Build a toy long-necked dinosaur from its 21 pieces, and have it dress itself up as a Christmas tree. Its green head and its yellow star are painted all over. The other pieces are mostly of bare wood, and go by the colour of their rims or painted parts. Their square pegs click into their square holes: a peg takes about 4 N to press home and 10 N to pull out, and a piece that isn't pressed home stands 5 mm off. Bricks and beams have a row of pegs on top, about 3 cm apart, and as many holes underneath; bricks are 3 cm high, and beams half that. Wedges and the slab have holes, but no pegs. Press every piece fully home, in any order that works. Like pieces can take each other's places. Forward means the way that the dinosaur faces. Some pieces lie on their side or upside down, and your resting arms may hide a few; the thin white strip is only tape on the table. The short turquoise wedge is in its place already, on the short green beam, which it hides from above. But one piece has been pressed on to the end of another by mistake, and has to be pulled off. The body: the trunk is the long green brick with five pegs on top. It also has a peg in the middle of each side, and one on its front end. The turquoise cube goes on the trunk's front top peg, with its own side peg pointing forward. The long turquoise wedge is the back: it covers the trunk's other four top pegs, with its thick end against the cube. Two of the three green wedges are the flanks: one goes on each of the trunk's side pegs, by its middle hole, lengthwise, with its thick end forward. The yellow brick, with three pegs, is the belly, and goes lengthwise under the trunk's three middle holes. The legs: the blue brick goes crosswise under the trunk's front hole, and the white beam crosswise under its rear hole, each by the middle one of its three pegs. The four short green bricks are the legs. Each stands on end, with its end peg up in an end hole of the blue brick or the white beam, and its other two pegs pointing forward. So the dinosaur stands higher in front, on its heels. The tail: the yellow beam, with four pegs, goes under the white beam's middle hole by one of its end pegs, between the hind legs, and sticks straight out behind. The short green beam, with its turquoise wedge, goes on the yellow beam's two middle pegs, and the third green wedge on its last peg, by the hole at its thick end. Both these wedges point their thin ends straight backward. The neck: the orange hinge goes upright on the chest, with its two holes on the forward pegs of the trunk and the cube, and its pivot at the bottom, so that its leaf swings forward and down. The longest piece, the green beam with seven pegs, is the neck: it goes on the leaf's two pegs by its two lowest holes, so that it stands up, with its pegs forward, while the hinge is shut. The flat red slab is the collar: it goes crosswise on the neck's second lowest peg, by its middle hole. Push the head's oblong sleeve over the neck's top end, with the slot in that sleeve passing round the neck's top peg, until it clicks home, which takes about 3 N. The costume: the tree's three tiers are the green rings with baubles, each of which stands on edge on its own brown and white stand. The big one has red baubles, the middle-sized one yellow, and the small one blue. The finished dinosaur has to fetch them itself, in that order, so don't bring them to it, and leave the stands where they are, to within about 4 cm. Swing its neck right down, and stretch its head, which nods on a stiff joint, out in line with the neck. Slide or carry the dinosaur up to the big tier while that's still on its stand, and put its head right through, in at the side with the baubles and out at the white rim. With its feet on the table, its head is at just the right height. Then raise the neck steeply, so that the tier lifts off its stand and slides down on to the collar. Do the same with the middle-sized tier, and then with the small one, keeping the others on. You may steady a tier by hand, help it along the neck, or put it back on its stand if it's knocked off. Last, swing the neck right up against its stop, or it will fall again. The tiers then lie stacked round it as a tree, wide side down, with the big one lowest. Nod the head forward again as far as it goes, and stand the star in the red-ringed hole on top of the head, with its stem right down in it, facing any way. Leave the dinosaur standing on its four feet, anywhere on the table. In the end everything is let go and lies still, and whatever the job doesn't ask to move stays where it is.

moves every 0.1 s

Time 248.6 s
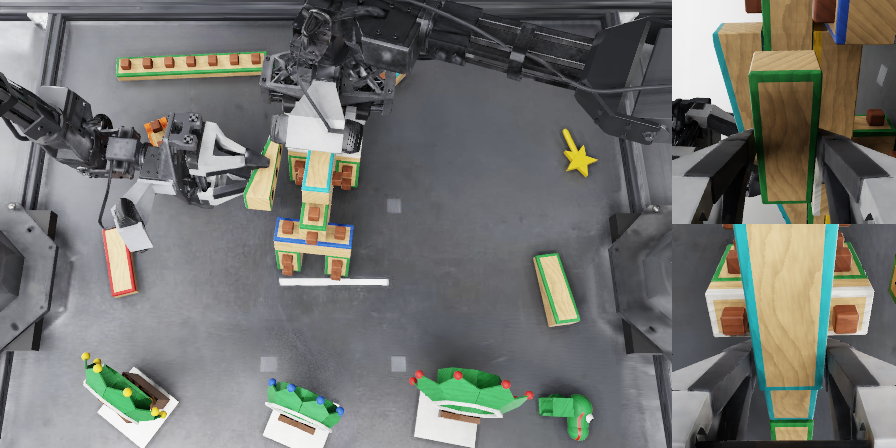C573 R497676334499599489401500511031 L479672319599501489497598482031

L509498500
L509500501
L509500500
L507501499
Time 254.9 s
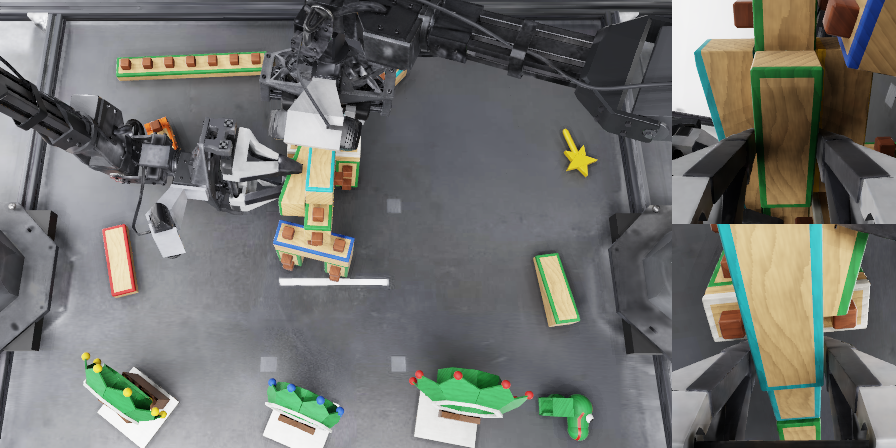C573 R496676334497599487401499513032 L489672318599500489497598481031

R499500498502498500490 L500499500501499500514
R502501500503497499490 L500499500501499500511
R501501499502498499514 L500499500502499500509
R501501499502498499511
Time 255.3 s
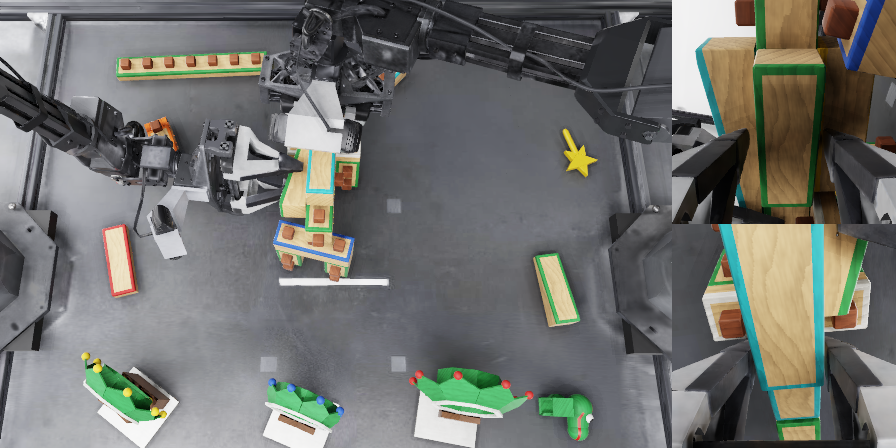C573 R496677334498599488401499512037 L489672317599500489498598481041

R501501500501499499509
hold
R501498499
R500497499
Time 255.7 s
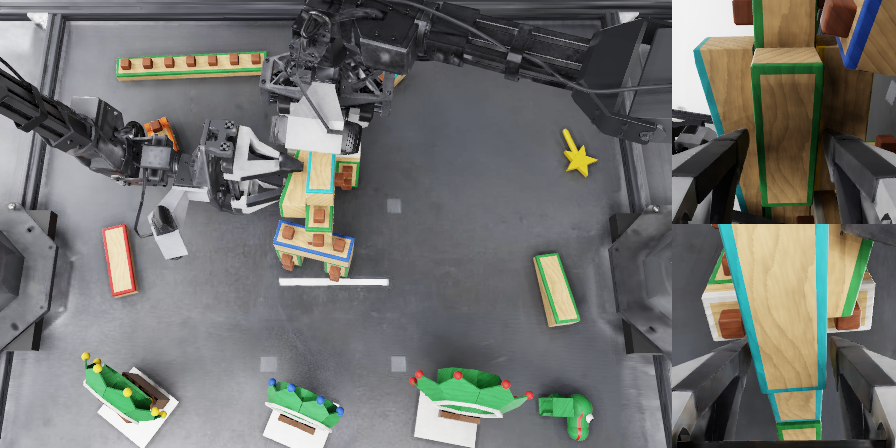C573 R496677334498599489401500511041 L489672318599501490498598482041

R500498499 L486499501
R500497499 L473499502
R500485501 L471499511497495506516
R501473502 L476500520495491511516
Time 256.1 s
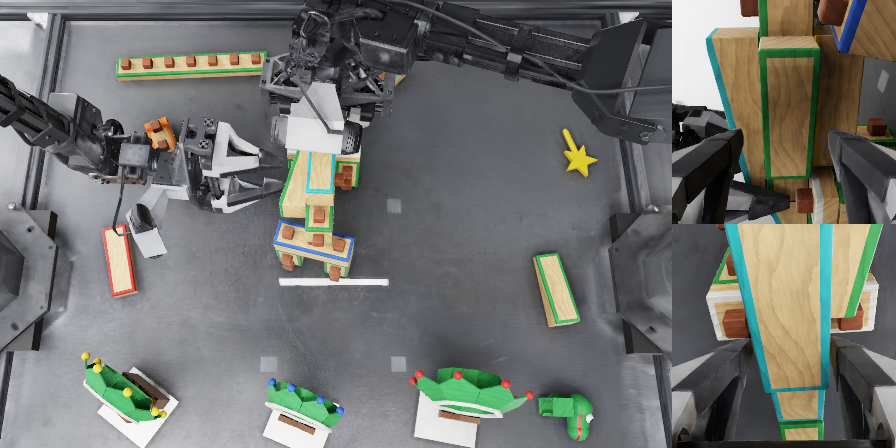C573 R497676334500599488401501510041 L482672319600504492494598481052

R502468508501503501516 L481499528489482518509
R503468514502505502516 L484499535484474523500
R510475527503512502509 L475495535476467523500
R516482539504518501500 L467492532470463521500
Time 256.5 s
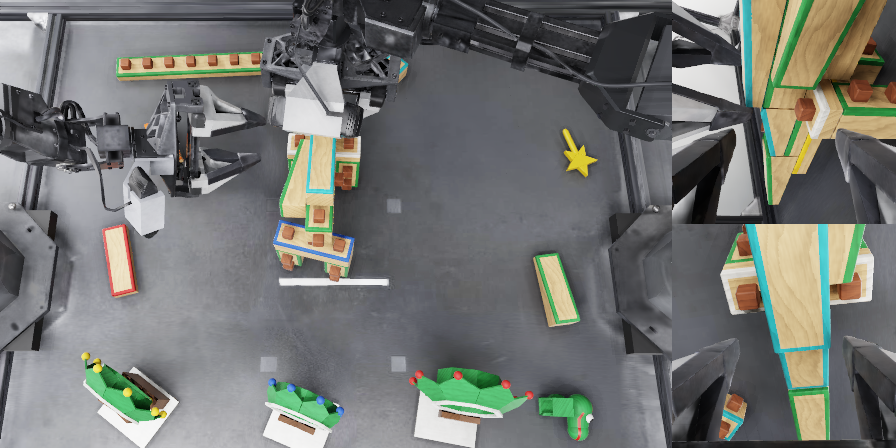C573 R499670338500599489401502517056 L475670331593532520480587456056

R526494553504524500500 L458494520466462516500
R533504559505527499500 L452496511463461512500
R538517558505528499500 L455499499460463509500
R539525552505526499500 L460500492459464507500
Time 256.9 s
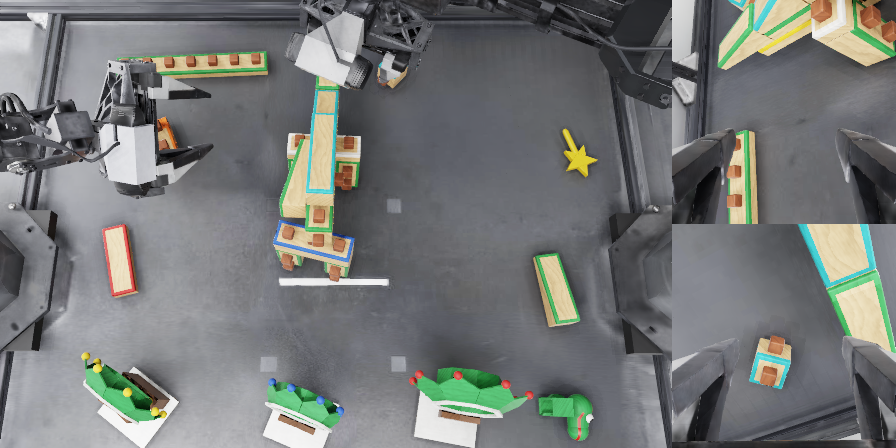C573 R510675356500600494411503546056 L459667334571559539500555416056

R535526543504522500500 L469499485458466506500
R533526535504519499500 L478493482459466506500
R526519525503515500500 L488487481460465506500
R520513518503511500500 L495482480462464508500
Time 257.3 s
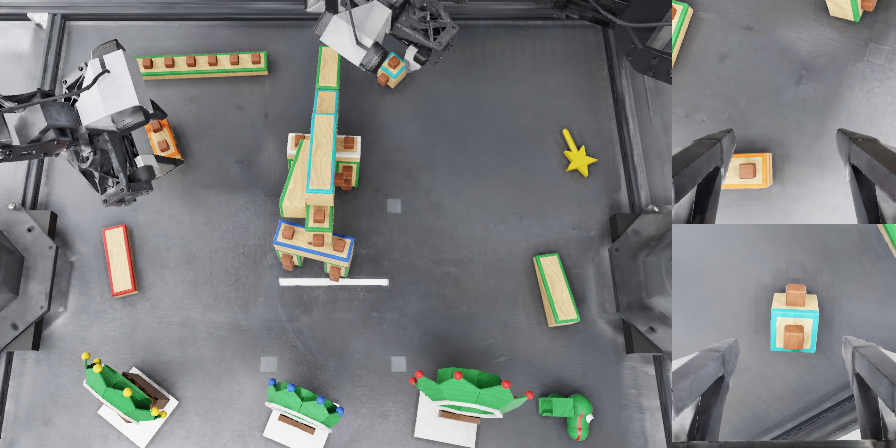C573 R520685366501600497423503564056 L450665328549582530540509409056

R512504511502507501500 L500476481465463510500
R506498507501503501500 L503473481467462512500
R503494505 L501467479471460515500
R503494504 L499463476473459517500
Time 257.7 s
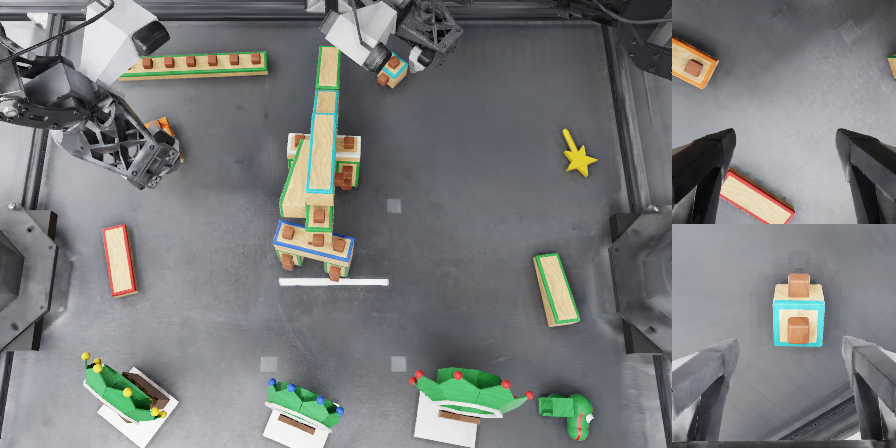C573 R522687367502600498425503566056 L449656320524596512581487443056

R503494505 L496462475478463519500
R503494505 L495462477482467519500
R503495504 L495469483488475515500
R501497502 L496476488492482512500
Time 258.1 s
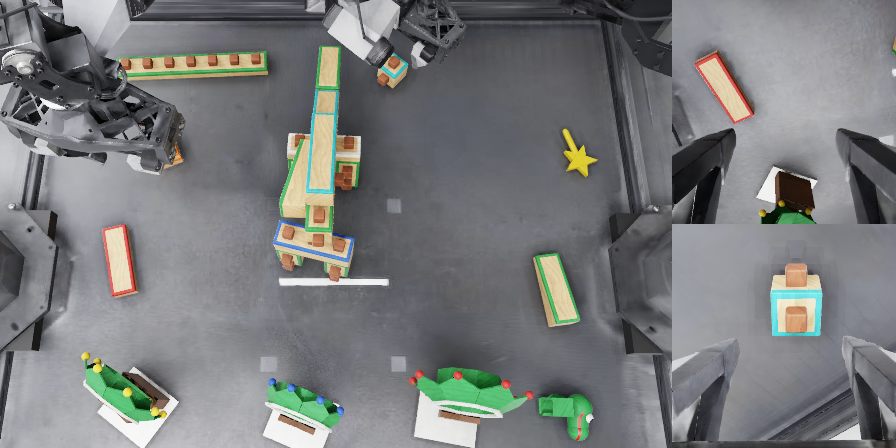C573 R522685368501600499425501567056 L446644311502600497598497482056

L499486495496491507500
L502493499499497504500
L504497502
L504498502
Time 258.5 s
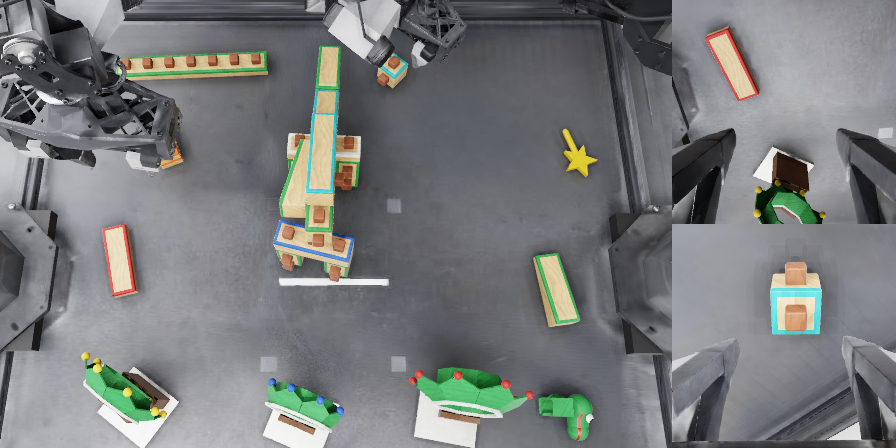C573 R522685368501600499425501567056 L445642310498600494599501487056

L504499502
L504499504
L503500503
L502500501
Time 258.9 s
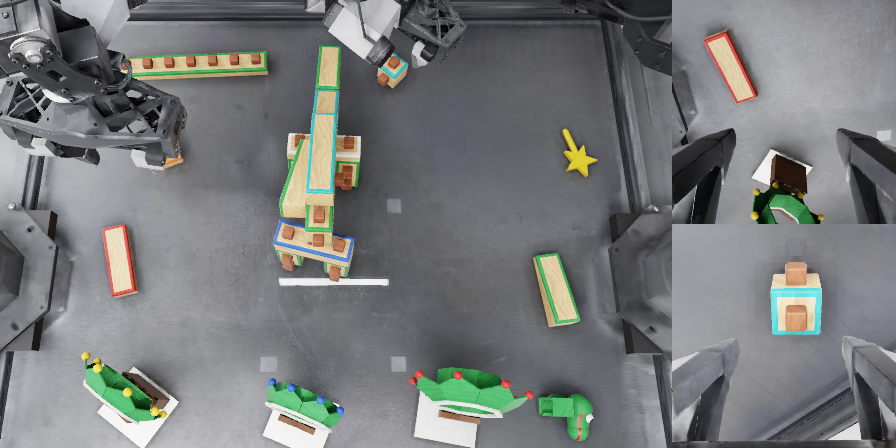C573 R522685368501600499426501567056 L446642310498600495599502487056

hold
hold
hold
R497509500501501500500
R496519500
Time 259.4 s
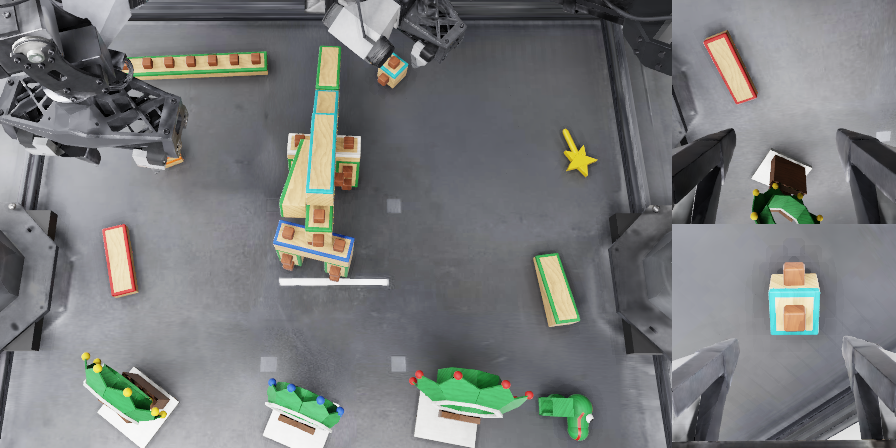C573 R522686369500600500426500567056 L446641310497600495599502487056

R497528500
R499536498
R500536497
R500533496
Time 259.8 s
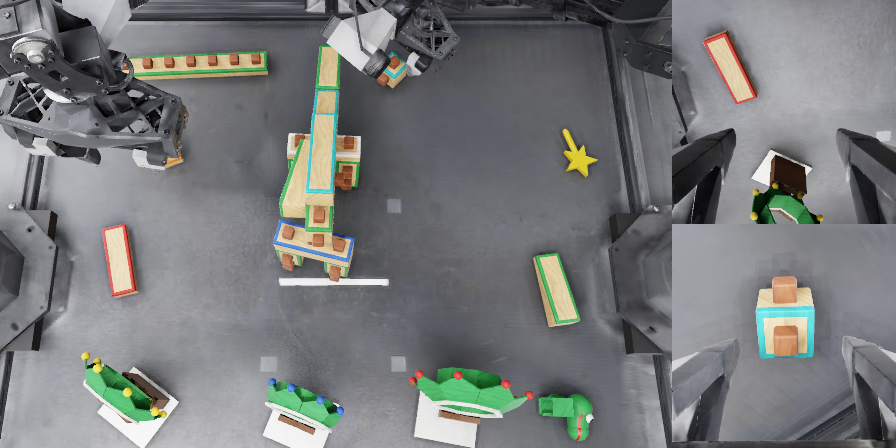C573 R521693369499600501426499568056 L446641310497600495599502487056

R501525496500500498491
R501517497500500498491
R500513496499500498494
R500512496
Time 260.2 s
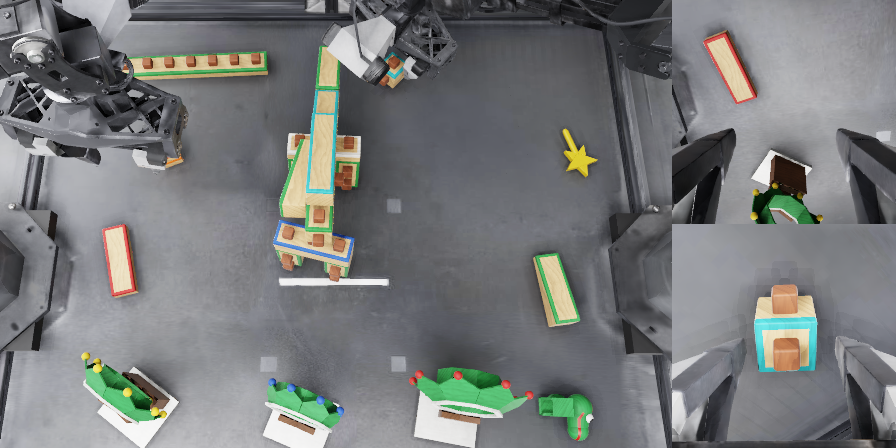C573 R521695369499600501426498568048 L446641310497600495599502487056

R500511496
R500511496
R500508497499499499492
R500505498499499499492
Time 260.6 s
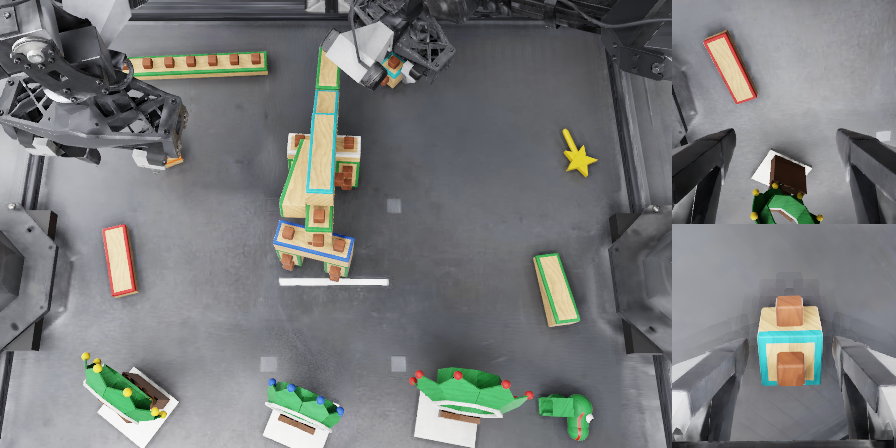C573 R521698368500600500426500568043 L446641310497600495599502487056

R501503500500500499495
hold
hold
hold
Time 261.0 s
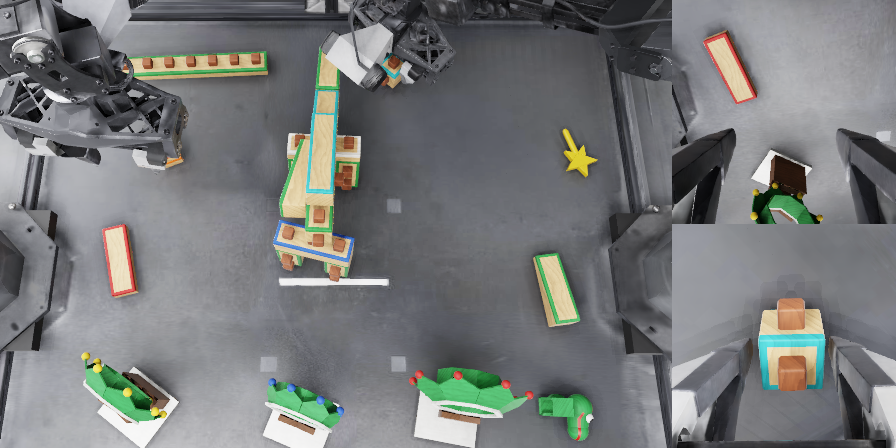C573 R521698368501600500426500568041 L446641310497600495599502487056

R500500500500500500460
R500500500500500500460
R499499500500500500470
R500500500500500500470
R499499501500500501470
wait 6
R500487498
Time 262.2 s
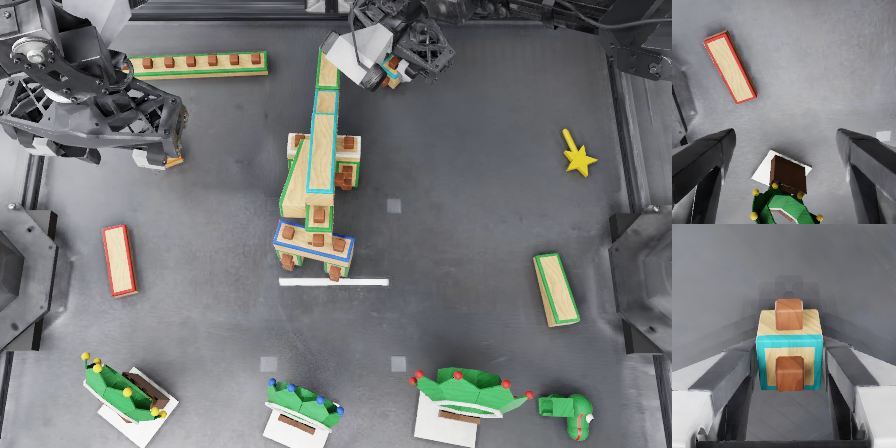C573 R522698368501600500426500568031 L446641310497600495599502487056

R500472496500499500490
R498453486501497500490
R496437478502494502490
R496430469502492502490
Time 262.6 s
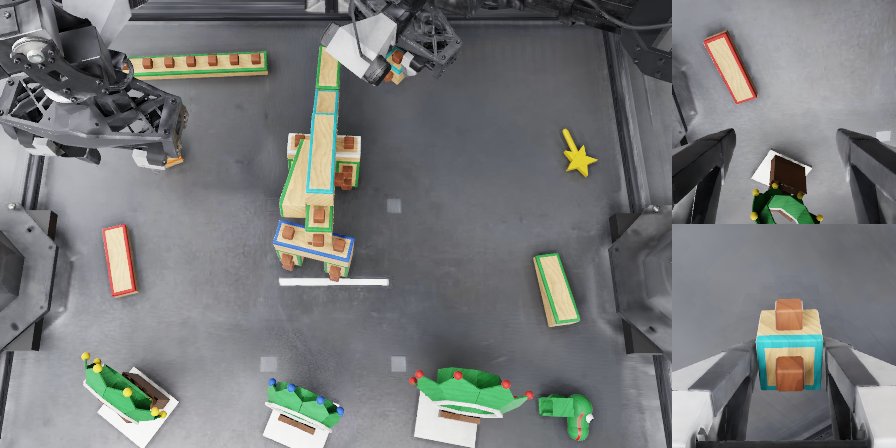C573 R521685363501600499424502565031 L446641310497600495599502487056

R501431464502492501490
R502436458501491501490
R500441454501491501490
R494449448500490500490
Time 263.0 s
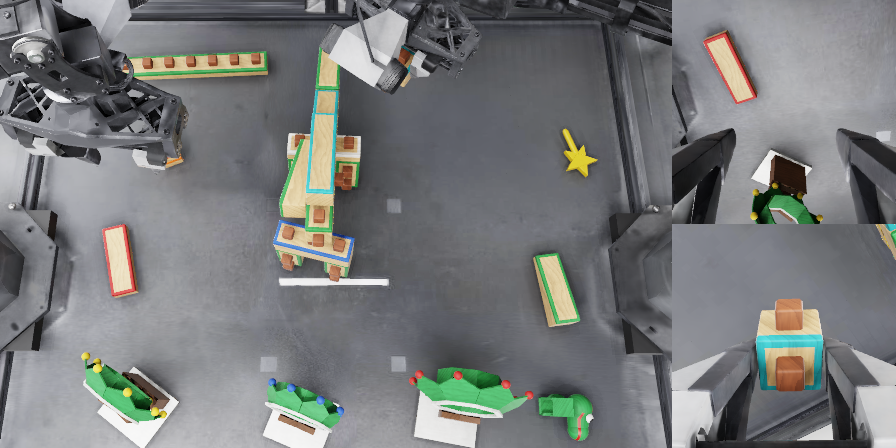C573 R520665349501600500418501557031 L446641310497600495599502487056

R489455443500490500490
R484462440501490500490 L510498510496499501500
R480464439501489502490 L519496518493498502500
R477469439501489502490 L529497534489497502500
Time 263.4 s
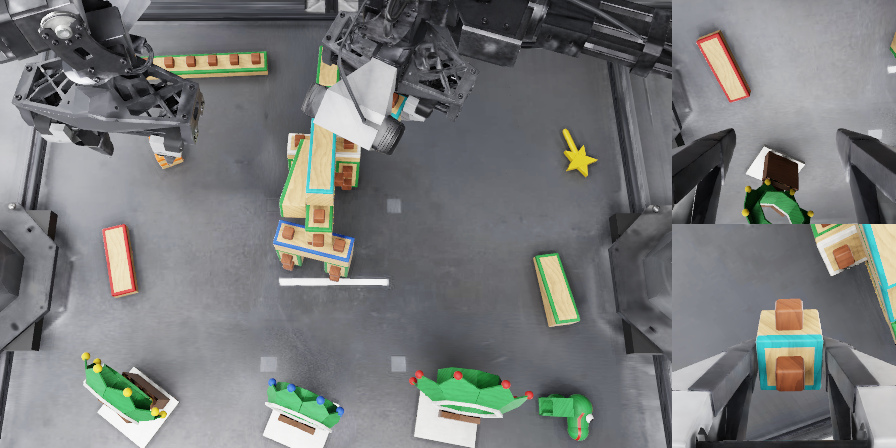C573 R514654327502600499411502546031 L451641314496599490599503488056

R474473438501489502490 L534498544486496502500
R468481440501489502490 L536502550485496501500
R463490442501489501490 L536505551485496500500
R463502451500490499490 L541510543486497498500
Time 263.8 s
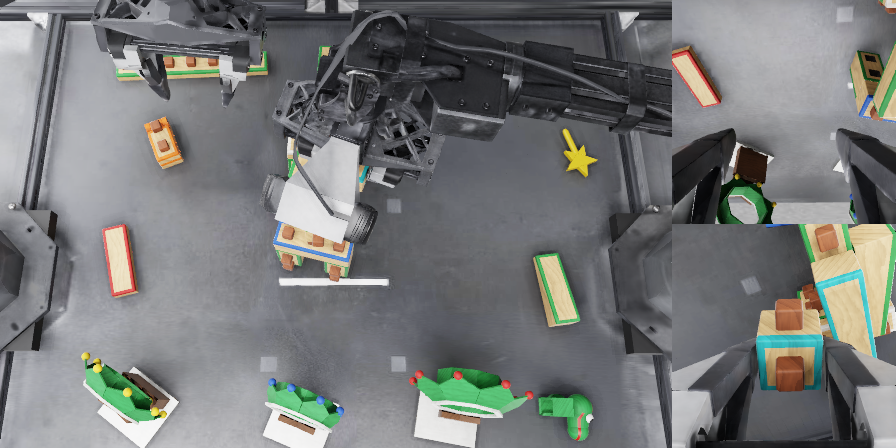C573 R502648307501600500406501533031 L464643331494596473600504492056

R464508460500492500490 L547513535487498497500
R473509472501494500490 L554517521489498498500
R479507480501496500490 L558520510490499498500
R488503490 L554520499492499498500
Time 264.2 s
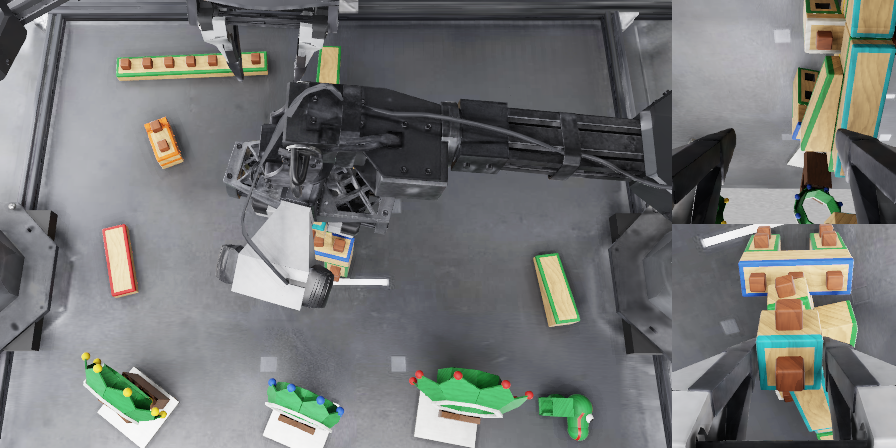C573 R493651296501600500403501525031 L483651339495591460600503495056

R495501496 L550518490493500498500
R498499501 L538511486495501498500
R498498501 L527507487496501499500
R499498501 L514500492
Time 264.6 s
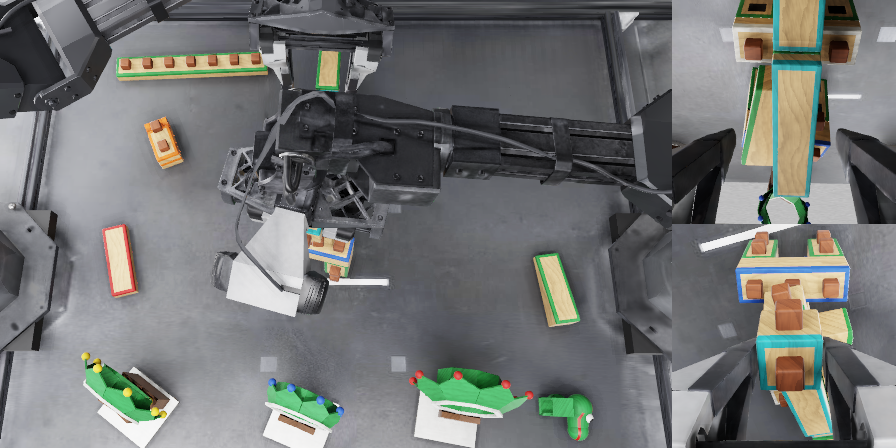C573 R492652296502600500403502525031 L495659336495589454600504495056

R499498501 L506495496
R499498501 L502492497
L501491497
L501491497
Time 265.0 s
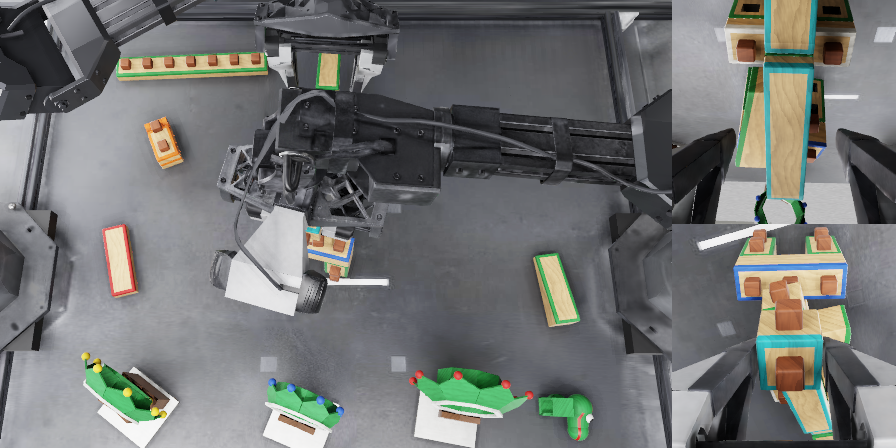C573 R492651296501600500403501526031 L496659336494589454600504495056

L501491497
L501492498
L501492498
L500493499
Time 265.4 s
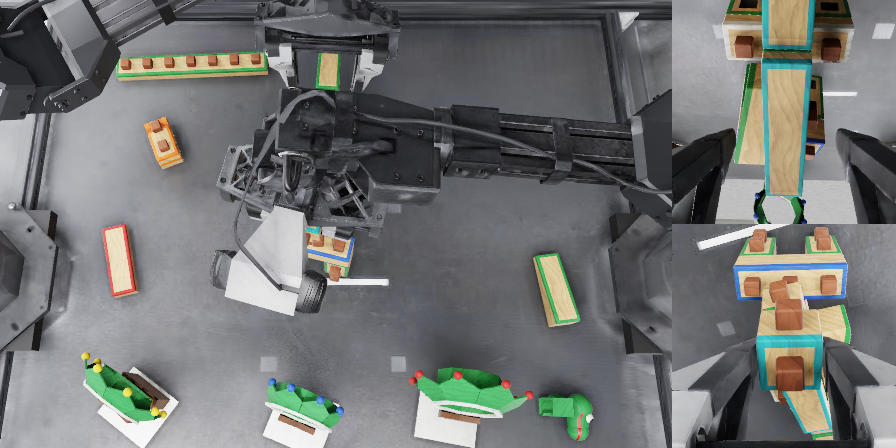C573 R492651296501600500403501526031 L496659335495588453600503495056

L499494499
L500495499
L500497500
hold
